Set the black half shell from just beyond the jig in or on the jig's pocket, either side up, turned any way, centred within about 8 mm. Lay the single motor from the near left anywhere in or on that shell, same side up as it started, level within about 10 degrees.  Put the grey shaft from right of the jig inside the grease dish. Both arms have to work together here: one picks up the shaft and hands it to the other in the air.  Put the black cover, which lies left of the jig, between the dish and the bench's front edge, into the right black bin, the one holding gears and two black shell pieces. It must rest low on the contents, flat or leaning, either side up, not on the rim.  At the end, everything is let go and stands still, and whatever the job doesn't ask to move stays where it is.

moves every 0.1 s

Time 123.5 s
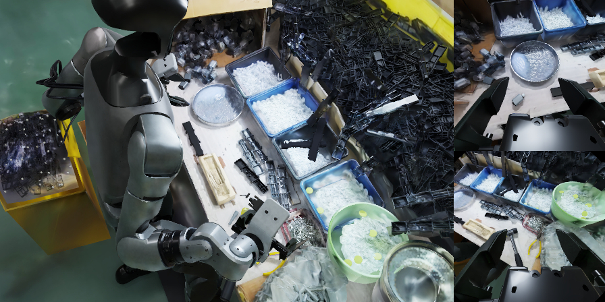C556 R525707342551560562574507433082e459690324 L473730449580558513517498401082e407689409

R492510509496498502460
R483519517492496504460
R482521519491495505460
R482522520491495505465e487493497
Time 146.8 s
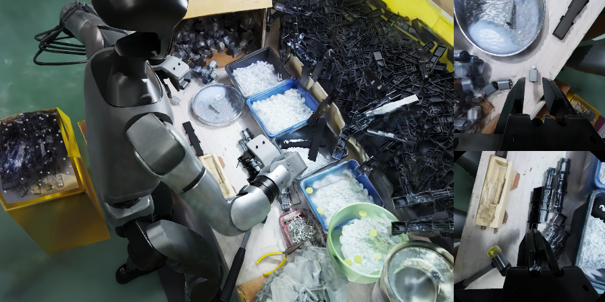C556 R519739387470587538582503558000e503685337 L463741456530592475438498421027e416669453

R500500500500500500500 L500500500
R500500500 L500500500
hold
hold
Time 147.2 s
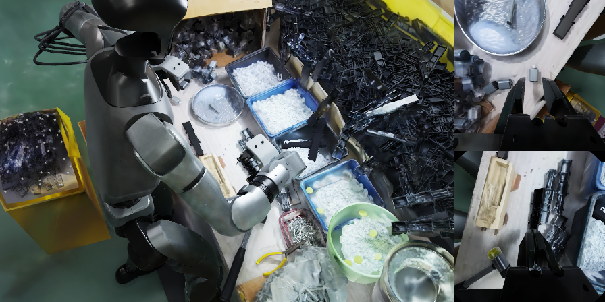C556 R519739388469587538581503558000e503685336 L463741456530592475439499421027e416669453

hold
hold
R500502499501503493528
R500504499501506485528
R500503500502508478521
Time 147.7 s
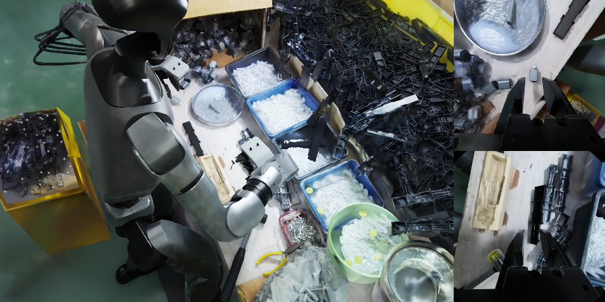C556 R518740387480589540584495554025e500686334 L463741456530592475439499421027e416669453

R502501503502508476500
R502501503502508476500
R503501503502508476500
R501502502502508476500
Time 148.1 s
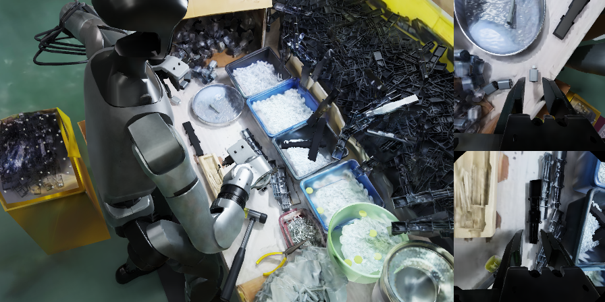C556 R517742387508590542584471546028e493689330 L463741456530592475439499421027e416669453

R501502502502508475500
R501500502501505483500
R501499502500502491500
hold
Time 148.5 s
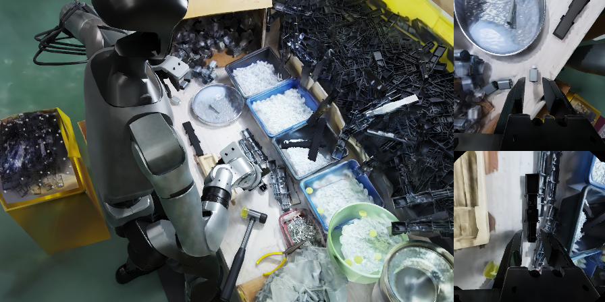C556 R518742388527587541580456540028e488691329 L463741456530592475439499421027e416669453

R498500501
R498500501
R498500502
R498500501
R498500501
R498500501
R498500501
R498500501
R498500501
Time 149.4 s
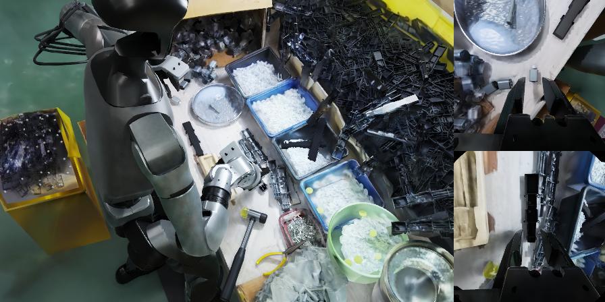C556 R518742388527587541580456541028e488691329 L463741456530592475439499421027e416669453

R498500501
hold
hold
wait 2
R501505501
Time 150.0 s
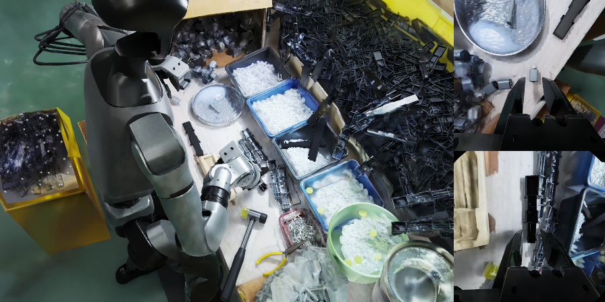C556 R518742388527587541580455541028e488692330 L463741456530592475439499421027e416669453

R504510502
R505512502
R505510502
R504507502
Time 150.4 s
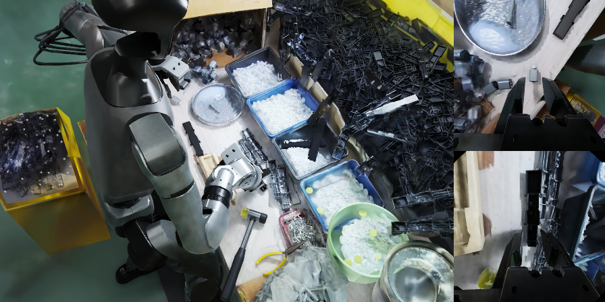C556 R519745389528587541579455541028e488692331 L463741456530592475439499421027e416669453

R503505502
R502503501
hold
hold
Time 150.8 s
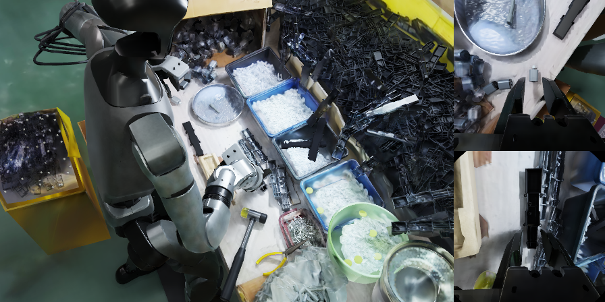C556 R520746389528587541579455541028e489692331 L463741456530592475439499421027e416669453

hold
R501500500501501501472
R501500499500501501472
R501499500500500500479
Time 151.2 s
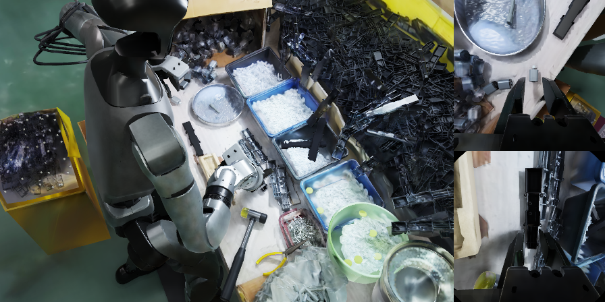C556 R520746389527587541580456541022e489692331 L463741456530592475439499421027e416669453

R501500500500500500480
R501500500500500500480
R496484497497500506490
R491468495494500512490
R492470497496500510490
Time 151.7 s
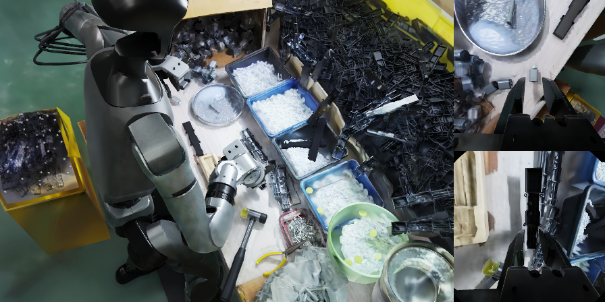C556 R519742388522590538582462543022e491691331 L463741456530592475439499421027e416669453

R495484499498501505490
R498497499
hold
hold
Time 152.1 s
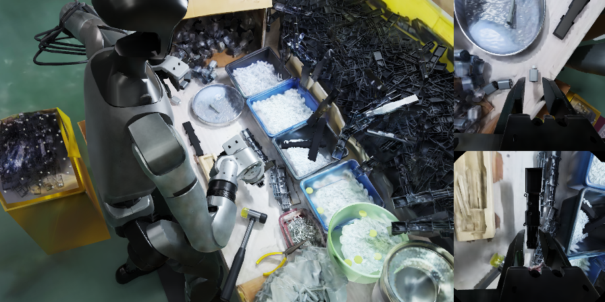C556 R517739388517592536584467542022e492691331 L463741456530592475439499421027e416669453

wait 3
R487498498498502506490
R473497496495504512490
R464497494493505516490
R466497493492505515490
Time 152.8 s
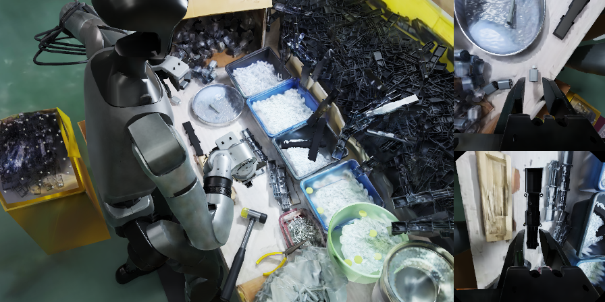C556 R508737387506595530590481540022e492691333 L463741456530592475439499421027e416669453

R475498494494504511490
R479499495495504509490
R481501496496504509490
R482501497496503508490
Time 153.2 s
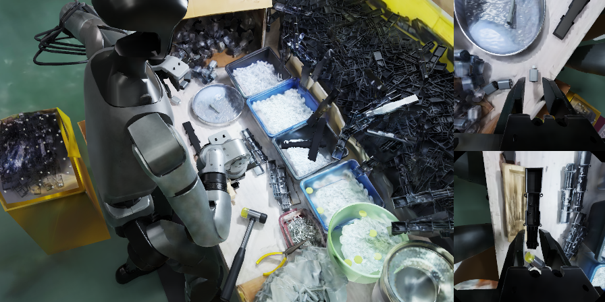C556 R501737386496597525593494537022e492692335 L463741456530592475439499421027e416669453

R485501497497502507490
R489501497498501504490e507497502
R493503498498501503490e506497501
R492506498498501503490
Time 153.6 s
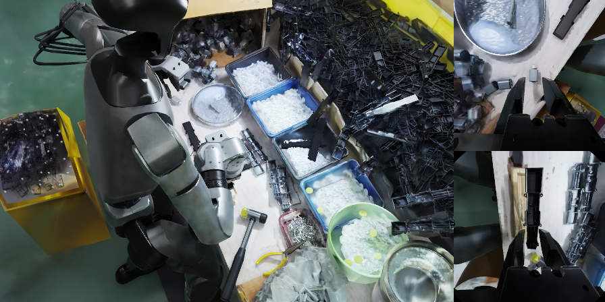C556 R498737385492597523593499535022e494692336 L463741456530592475439499421027e416669453

R493508498499501503490
R495508497
R495507498499500502490
R496506499499500502490
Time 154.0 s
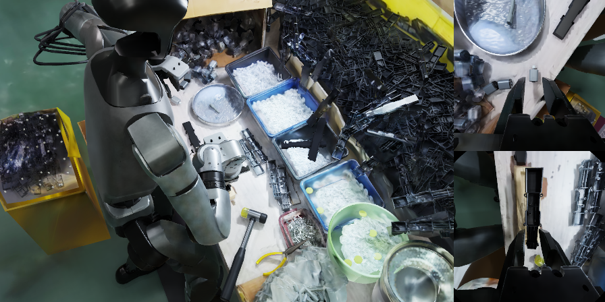C556 R497739385491597523594500535022e492692336 L463741456530592475439499421027e416669453

R496505499
R497504498
R497503498
R498502498
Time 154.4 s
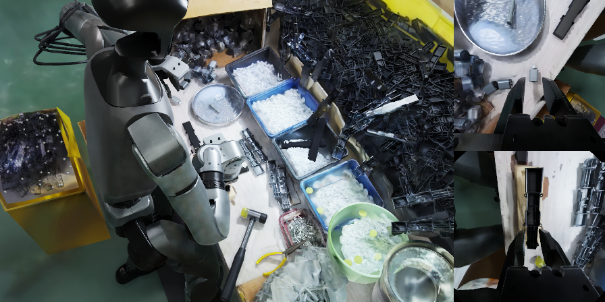C556 R497739385491597522594501535022e492693336 L463741456530592475439499421027e416669453

R498502499e503498500
R498502499
R498502498
R497501498
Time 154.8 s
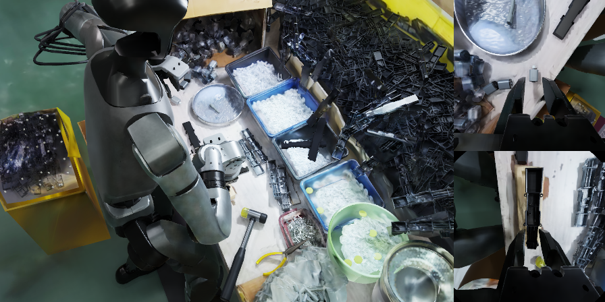C556 R496740385490597522594501535022e493692336 L463741456530592475439499421027e416669453

R498501498
R498501499
R498501499
R498501499
R498501499
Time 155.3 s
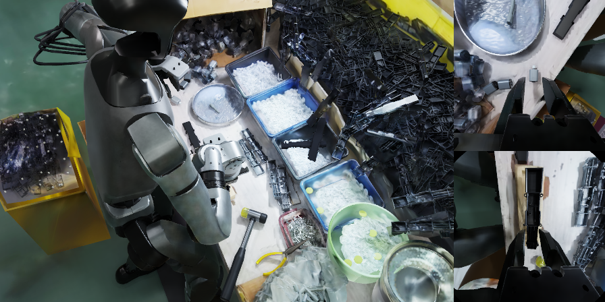C556 R496740385490597522594502535022e493692336 L463741456530592475439499421027e416669453

R498501499
R499501499
R499501499
R499501499
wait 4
R499503498497500503490 L500506499
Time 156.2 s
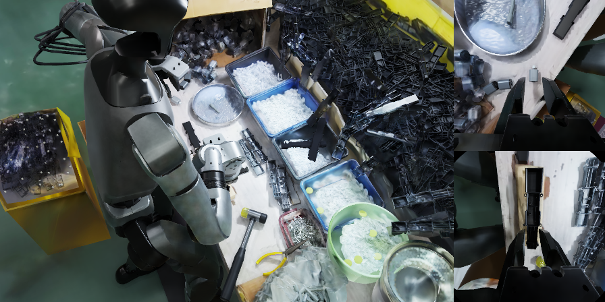C556 R496740385490597522594502535022e493692336 L463741456530592475439499421027e416669453

R499504498494500504490 L501511499499501500500
R499504498493500505490 L499514498
R497503498495500504490 L498510499
R497503497496500504490 L496508498
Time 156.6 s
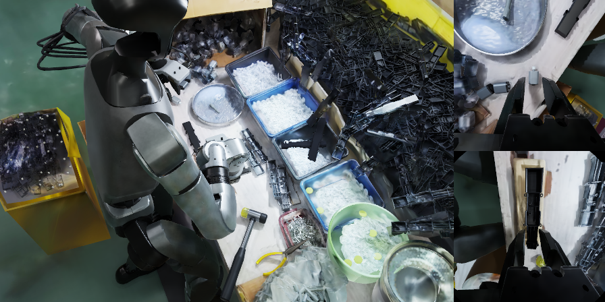C556 R497741384486598516594508534022e495692338 L463745456530592474438498421027e416672452

R498502499497500503490 L498507499
R498501500497500502490 L499508499
R498501500497500502490 L499507500
R498502501496499501490e508497508 L499506500
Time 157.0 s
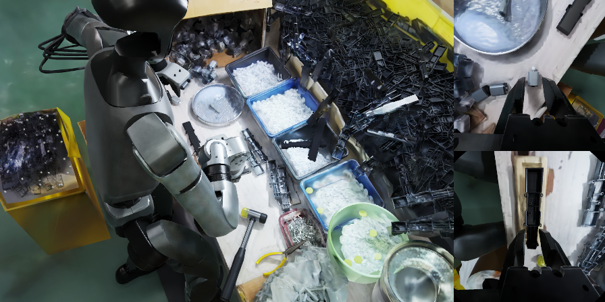C556 R497741384484598513593511534022e496692340 L463747455530592474438498421027e417674452

R498503501496499500490e509497510 L499505500
R497502502497500500490 L500503500
R496502502 L499502499
R497501503
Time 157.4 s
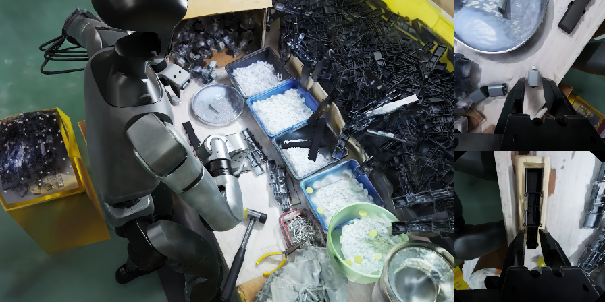C556 R496742385484598510593512534022e498691342 L463748456530592474438498421027e417675452

R499500502
R500500501500500500514 L499501499500501500473
R500500501500499500512 L500501499500501500473
R500500501500499500509 L499501500500500501484
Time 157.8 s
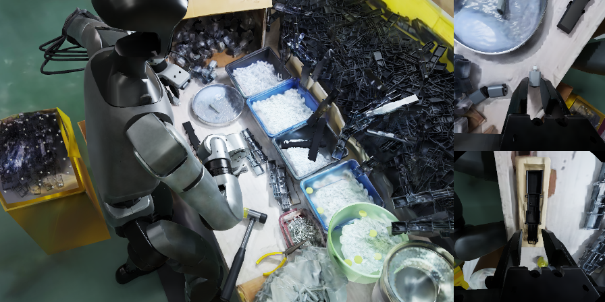C556 R496742385484598509593512534032e498691342 L463748455530592474438498422017e417674452

L499501500500500501484
L499501500500500501484
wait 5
R496490507502500500500 L499491500500502500490
R493480514505501501500 L499482500500504500490
